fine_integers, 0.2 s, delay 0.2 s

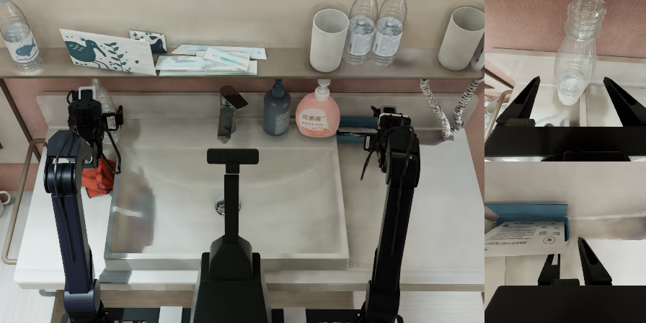R 496 -403 52, 78 -7 -63, -9 -100 0, 26. L 505 358 153, 90 6 -43, 7 -100 0, 101. Camera -498 -22 1404, 56 0 -83, 0 -100 0
49555,-40345,5239,27971,-1197,13378,2622,50473,35797,15307,-26295,-861,-16499,10100

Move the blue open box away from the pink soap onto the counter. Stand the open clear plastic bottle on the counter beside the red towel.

51740,-40604,3417,27957,-1199,13388,0,53455,35651,13955,-26320,-842,-16472,6086
